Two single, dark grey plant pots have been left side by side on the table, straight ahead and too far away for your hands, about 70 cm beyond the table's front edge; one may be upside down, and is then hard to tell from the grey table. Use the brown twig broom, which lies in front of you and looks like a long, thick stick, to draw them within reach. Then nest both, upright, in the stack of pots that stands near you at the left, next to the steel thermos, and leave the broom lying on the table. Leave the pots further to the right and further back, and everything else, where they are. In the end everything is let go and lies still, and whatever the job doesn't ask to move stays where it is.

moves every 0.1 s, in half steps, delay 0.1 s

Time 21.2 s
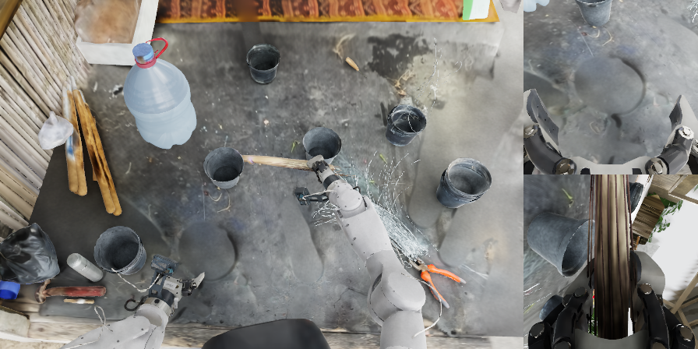C562 R541789416463538585463410524029e577734290 L441783329531542585594500466125e368707243

R458500456498488501490
R459502451498494501490
R465502439
R467504445
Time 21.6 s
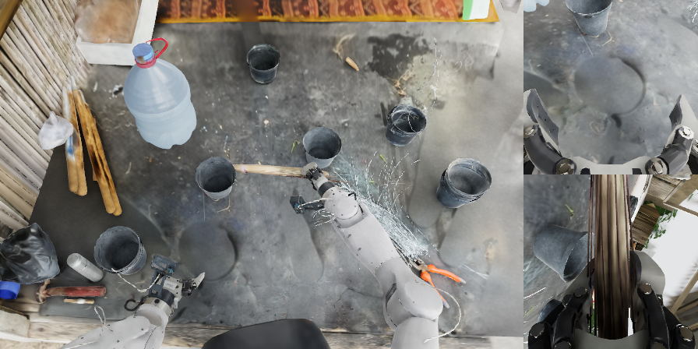C562 R534788405460539583461411523029e587737284 L441783329531542585594500466125e368707243

R461502444e529520468
R464500437e531522464
R469502444
R465502442
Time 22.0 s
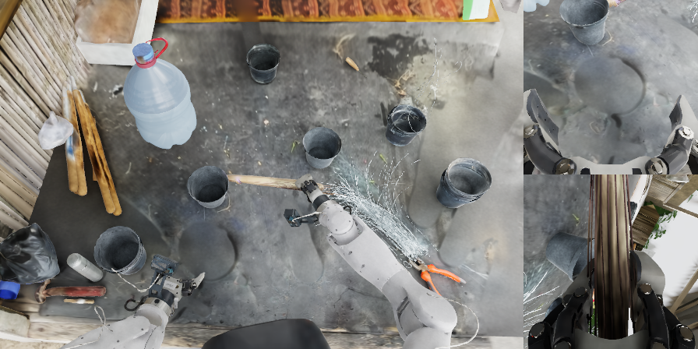C562 R529788395460539583462411523029e594739278 L441783329531542585594500466125e368707243

R465500435
R470500446
R466502443
R466500436
